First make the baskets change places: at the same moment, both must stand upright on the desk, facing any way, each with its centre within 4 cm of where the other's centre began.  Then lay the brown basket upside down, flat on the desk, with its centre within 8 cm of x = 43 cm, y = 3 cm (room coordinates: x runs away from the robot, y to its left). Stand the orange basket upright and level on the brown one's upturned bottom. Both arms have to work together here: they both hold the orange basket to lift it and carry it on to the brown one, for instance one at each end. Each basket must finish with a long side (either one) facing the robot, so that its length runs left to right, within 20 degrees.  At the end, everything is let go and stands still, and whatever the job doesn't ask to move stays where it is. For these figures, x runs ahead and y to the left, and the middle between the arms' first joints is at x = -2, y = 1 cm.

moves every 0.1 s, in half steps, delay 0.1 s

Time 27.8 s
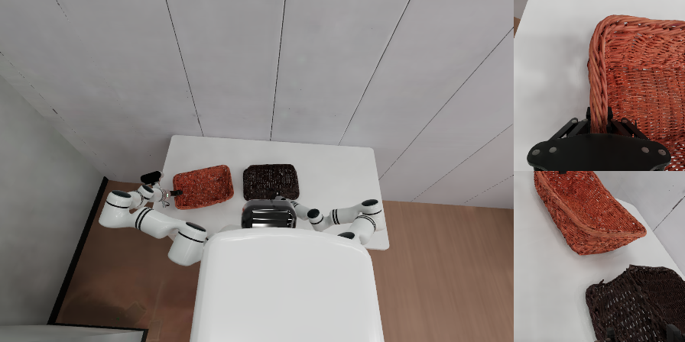C561 R518813385444562556532454583059e609735334 L407822388513590542595477519012e397702324

R447458519458526532500
R439468517457530528500
R437478519457534522500
R427484516457536518500e417464559
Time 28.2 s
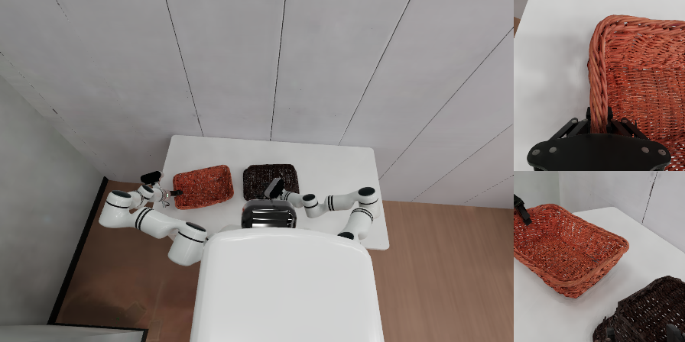C561 R506806389442566547561497580059e601727344 L407822388513590542595477519012e397702324

R425488514459538516500e409466553
R423494512463540514500
R420500510463544514500
R426506502467542512500
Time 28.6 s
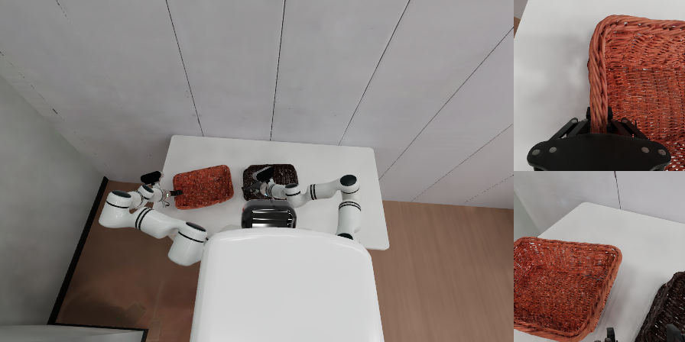C561 R494805393447572545579523557059e586723351 L407822388513590542595477519012e397702324

R432510500472538509500
R444512497478532505500
R454512494482526503500
R466508494488518503500
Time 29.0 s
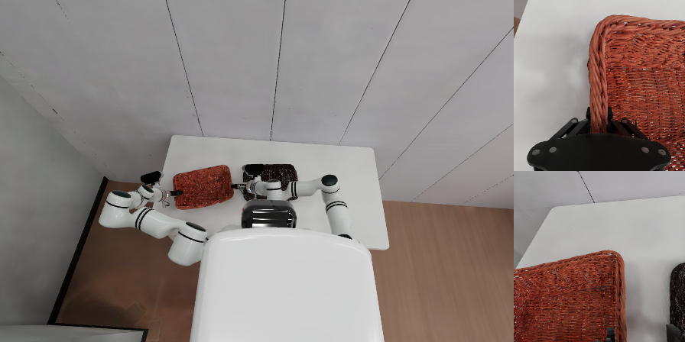C561 R483807394455578544589536527059e571725352 L407822388513590542595477519012e397702324

R476506495492512502500
R488504497496506500500
R494500498
hold
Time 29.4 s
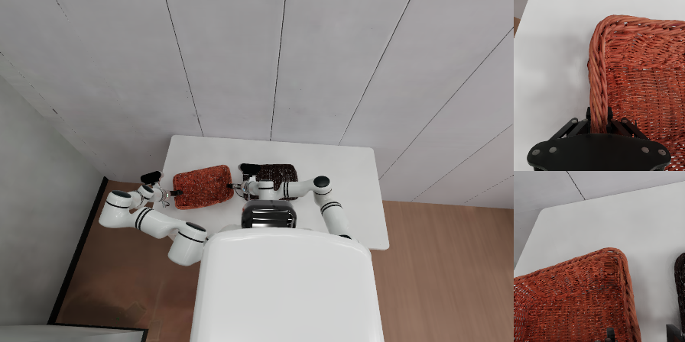C561 R479808394458580543591538518059e564726352 L407822388513590542595477519012e397702324

hold
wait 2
R494510504
R489520511
R479534515
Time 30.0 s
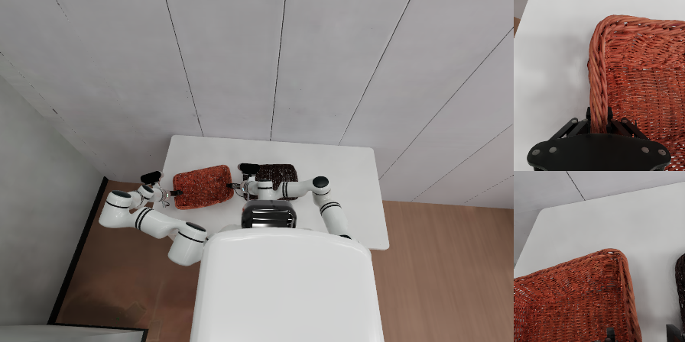C561 R478810395458580544591538518059e562727351 L407822388513590542595477519012e397702324

R473544519
R473544515
R473538511
R478528507
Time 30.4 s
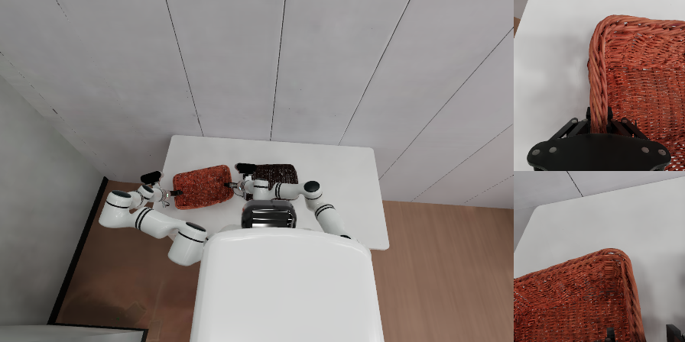C561 R474818400458580544591538518059e555730348 L407822388513590542595477519012e397702324

R482520503e472498492
R488510501e484492497
R492498500
hold
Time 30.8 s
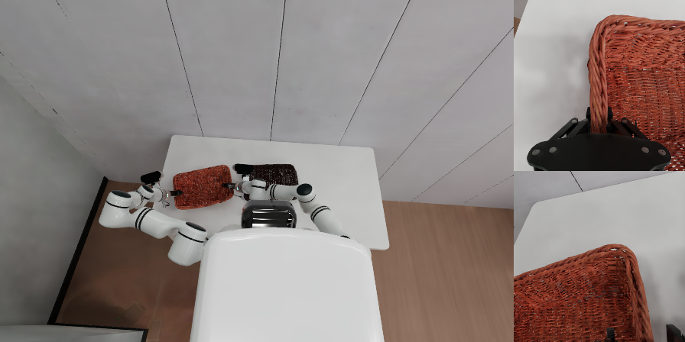C561 R472821401458580543591538518059e551731346 L407822388513590542595477519012e397702324

hold
hold
hold
R500500500500500500460
R500500500500500500460
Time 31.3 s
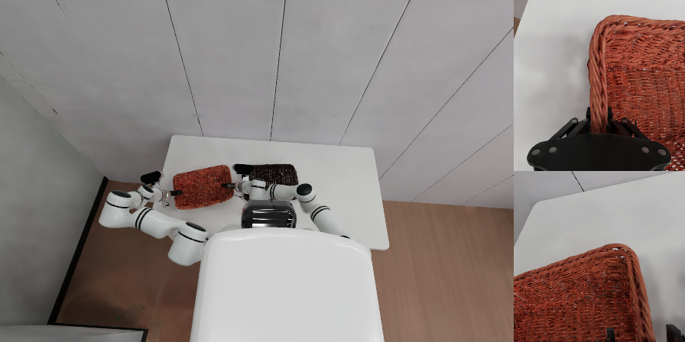C561 R472821401458580543591538518046e551731346 L407822388513590542595477519012e397702324

R500500500500500500460
R500500500500500500472
R500500500500500502485
R500500500500500502485
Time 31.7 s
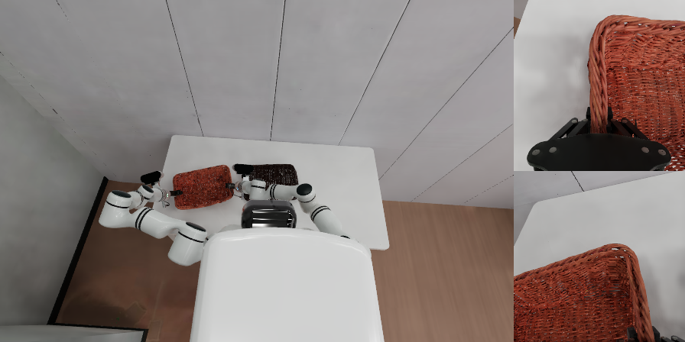C561 R472821401458580543591538518015e551731346 L407822388513590542595477519012e397702324

R500500502500500500485
R500486502 L500486500
R500472502 L500472500
R502444504 L502444504
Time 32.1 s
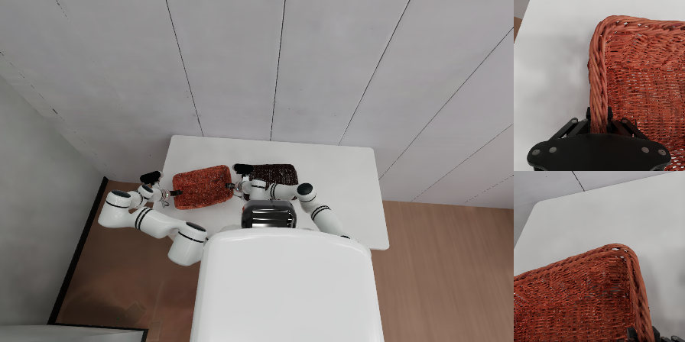C561 R471819400458580543591539518015e552728348 L406820387513590541595477520012e398698324

R502424506 L502424504
R515400511 L513400509
R527388511 L525386513
R555396517502504500490 L551394525502506502490
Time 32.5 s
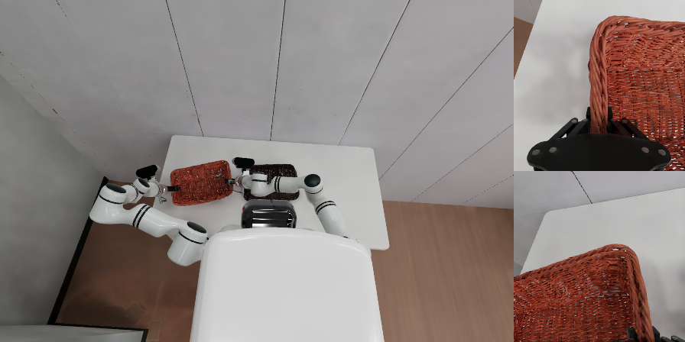C561 R473804400458580542591539518015e558720352 L408805387513590541595477521012e400686323

R577410520502508500490e577430522 L574408532502508502490
R611440524502510498490e597444513 L606434540504512500490
R630462529502510498490 L627454549504514500490
R644486528500512498490 L641476549502516500490
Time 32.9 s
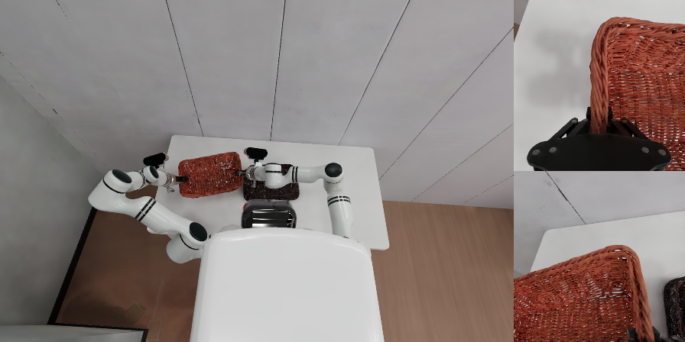C561 R491787402459580544591539515015e576708355 L426790392514591539596477519012e411671329

R648496528498514498490 L645486550502518500490
R648500524498512498490 L645492544502518500490
R643502522498512498490 L640496541502516500490
R633502519498512498490 L630498535500514500490
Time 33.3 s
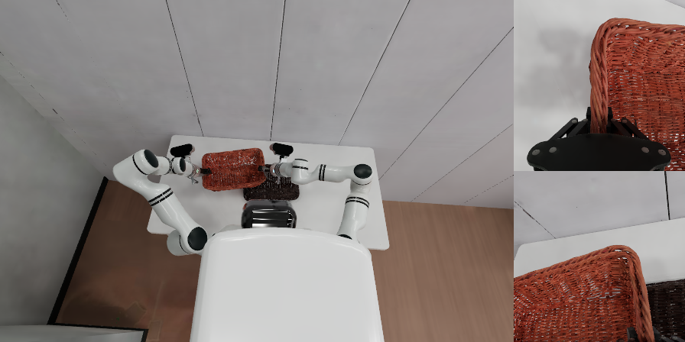C561 R519786406462581546592538508015e597704350 L453789401518591538597477511012e428667342

R625502517500512498490 L622498534500512500490
R613500514500510498490 L610500528500512500490
R603502513498508498490 L601500525498510500490
R591504511498508498490 L589504521498508500490
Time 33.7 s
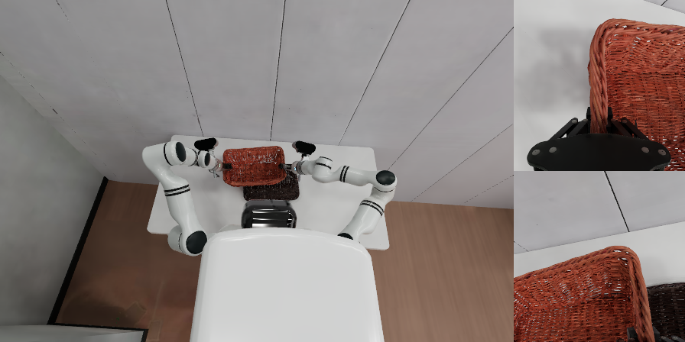C561 R541786409466581547593537503015e610701343 L474788407520591536597476506012e445668350

R583508510498508500490 L581508520500508500490
R568518506498508500490 L567518514500508500490
R558524505498508500490 L557524513500506500490
R540530504 L538532506
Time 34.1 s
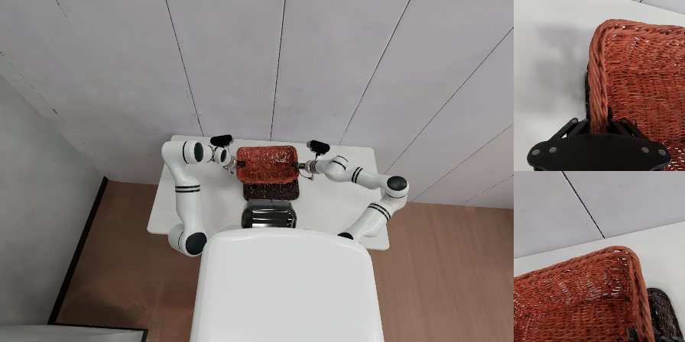C561 R554789411468582548593537499015e616700338 L488791411522591536597476502012e455672354

R526534503 L524534503
R512530499 L512532497
R506524500 L506526496
R502514500 L502514498
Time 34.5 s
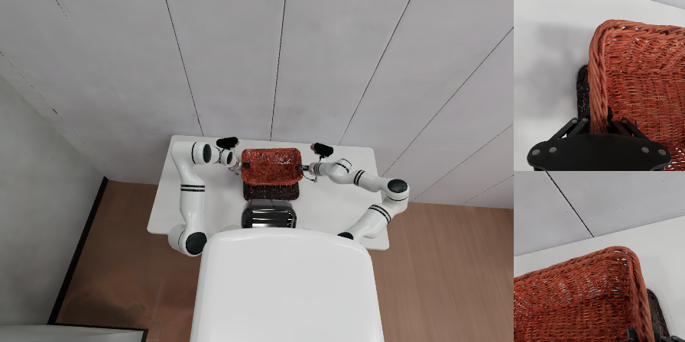C561 R557794411469582548593537498015e618703337 L491797412522591536597476501012e459676356

R502506500 L500506498
hold
L502502498
L502502498
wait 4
R502500500500500500540 L500500498498502500540
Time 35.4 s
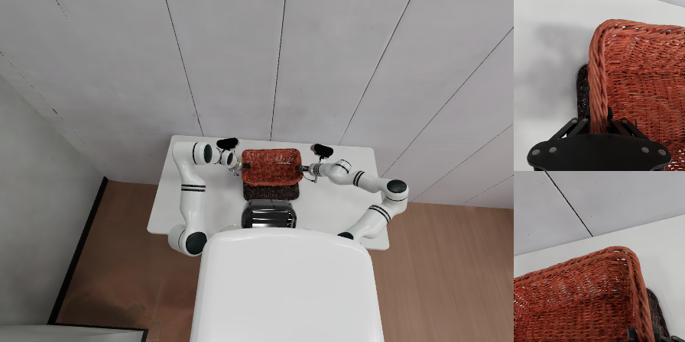C561 R557795411468582548593537498015e618704337 L491797412522591536597476501012e459676356

R502500500500500500540 L500500498500502500540
R504490494500500500537 L494488498502500500540
R505480490500500500517 L490480493500500500520
R517462485500500500505 L486458493500500500507
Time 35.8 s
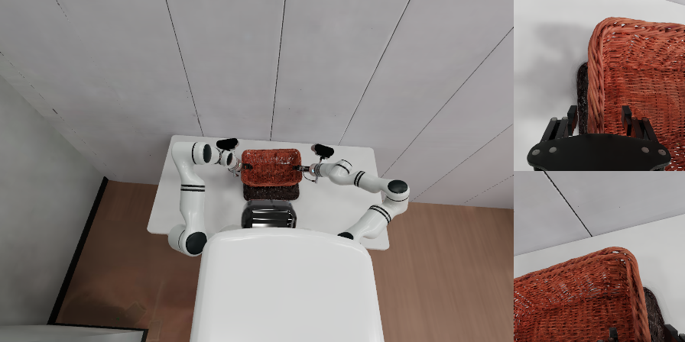C561 R558793410469582548593537498057e619701335 L491796410522591535597476501057e457674355

R527450483 L477444489
R542440490 L464434498
R552436495 L454432504
R550444505 L453442513
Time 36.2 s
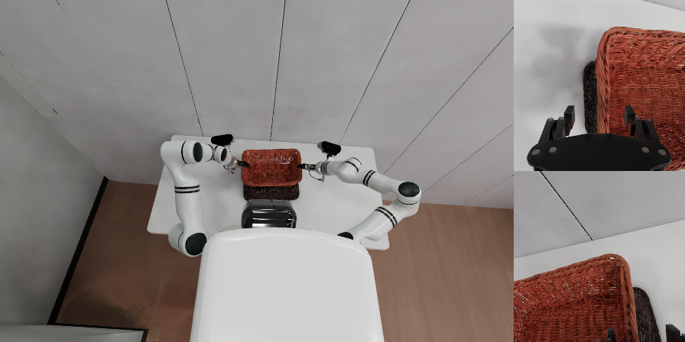C561 R565782407468582548593537499058e622695330 L484784409522591535597476501058e451667351

R547458514 L457456516
R535472512 L465472516
R524482509 L471482514
R510494503 L484492505
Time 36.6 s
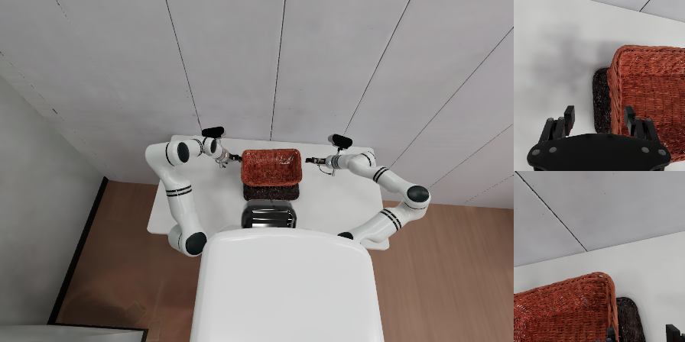C561 R572775410469582548593537498058e624692326 L477778412522591535597476501058e445664348

L492498502
hold
hold
hold
